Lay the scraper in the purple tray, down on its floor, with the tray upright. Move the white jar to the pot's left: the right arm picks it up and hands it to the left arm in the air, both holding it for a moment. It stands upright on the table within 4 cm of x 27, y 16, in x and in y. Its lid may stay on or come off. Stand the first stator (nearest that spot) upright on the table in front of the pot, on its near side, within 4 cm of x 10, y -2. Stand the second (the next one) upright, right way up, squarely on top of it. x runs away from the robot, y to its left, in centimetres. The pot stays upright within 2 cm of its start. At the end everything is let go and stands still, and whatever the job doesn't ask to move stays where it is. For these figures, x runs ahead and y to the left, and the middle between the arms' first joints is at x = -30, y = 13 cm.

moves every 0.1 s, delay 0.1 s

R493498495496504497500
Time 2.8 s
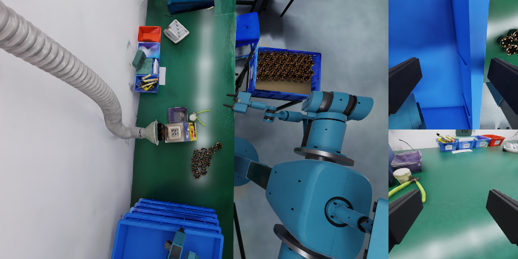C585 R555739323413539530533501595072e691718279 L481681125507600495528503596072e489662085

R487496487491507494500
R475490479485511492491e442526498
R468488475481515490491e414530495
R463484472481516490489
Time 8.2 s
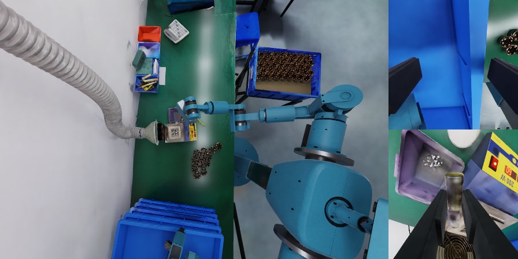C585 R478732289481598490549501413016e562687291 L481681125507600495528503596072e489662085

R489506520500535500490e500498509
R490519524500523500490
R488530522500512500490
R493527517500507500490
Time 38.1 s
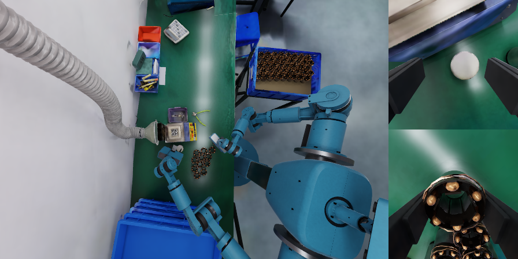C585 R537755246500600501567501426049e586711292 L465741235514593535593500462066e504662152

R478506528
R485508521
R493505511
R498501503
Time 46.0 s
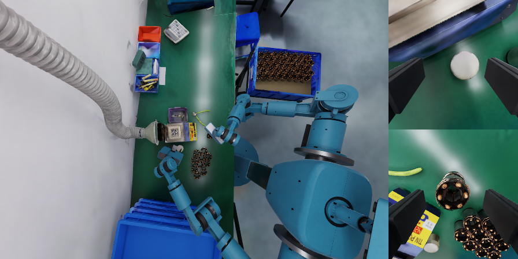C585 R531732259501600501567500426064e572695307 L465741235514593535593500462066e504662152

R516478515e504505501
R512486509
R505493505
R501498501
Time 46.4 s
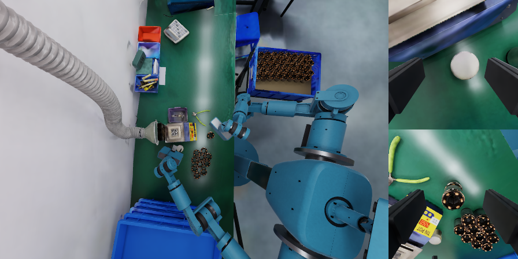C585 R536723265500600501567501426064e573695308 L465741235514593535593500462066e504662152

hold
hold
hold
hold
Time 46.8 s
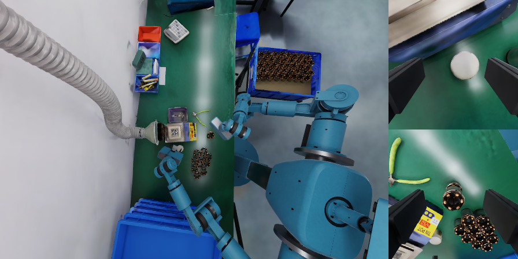C585 R537723265500600501567501426064e573695308 L465741235514593535593500462066e504662152

hold
hold
hold
hold
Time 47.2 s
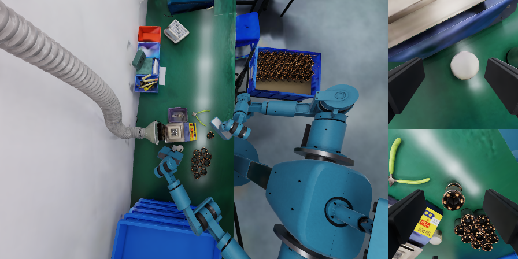C585 R537723265500600501567501426064e573695308 L465741235514593535593500462066e504662152

hold
hold
hold
hold
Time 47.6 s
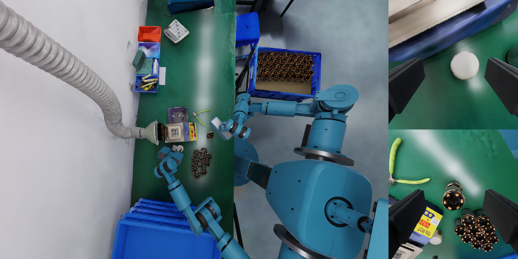C585 R537723265500600501567501426064e573695308 L465741235514593535593500462066e504662152

done
